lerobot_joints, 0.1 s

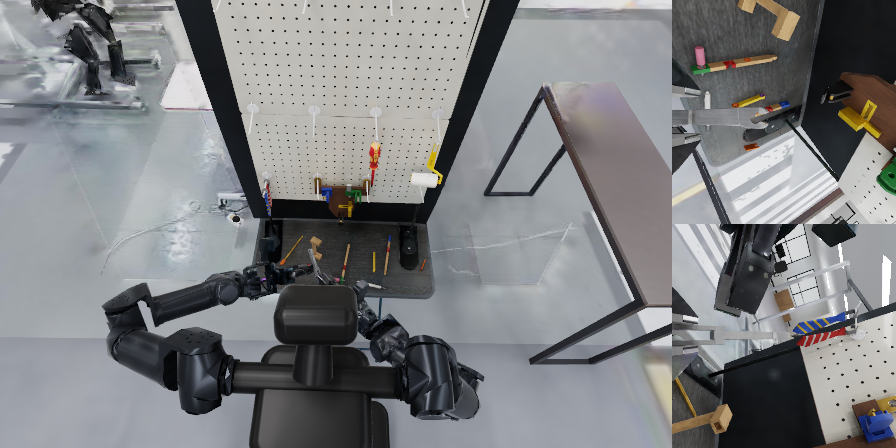R joints 0 -31 49 -97 -38 -16 1, 397 12 199, 71 70 -3, 66 -68 -31, 17. L joints -42 62 -75 -117 103 9 10, 418 67 239, 48 -73 -48, -39 -67 63, 28. Camera -149 -43 1369, 55 1 -83, 3 -100 1
{"right_j1.pos": 0.2, "right_j2.pos": -30.6, "right_j3.pos": 49.2, "right_j4.pos": -97.2, "right_j5.pos": -37.9, "right_j6.pos": -15.7, "right_j7.pos": 1.4, "right_grip.pos": 16, "left_j1.pos": -41.9, "left_j2.pos": 61.9, "left_j3.pos": -75.4, "left_j4.pos": -116.6, "left_j5.pos": 102.6, "left_j6.pos": 9.2, "left_j7.pos": 9.5, "left_grip.pos": 27}

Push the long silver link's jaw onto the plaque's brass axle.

{"right_j1.pos": 0.2, "right_j2.pos": -30.6, "right_j3.pos": 49.2, "right_j4.pos": -97.2, "right_j5.pos": -37.9, "right_j6.pos": -15.7, "right_j7.pos": 1.4, "right_grip.pos": 0, "left_j1.pos": -41.7, "left_j2.pos": 60.0, "left_j3.pos": -75.8, "left_j4.pos": -115.1, "left_j5.pos": 102.0, "left_j6.pos": 8.8, "left_j7.pos": 9.5, "left_grip.pos": 27}
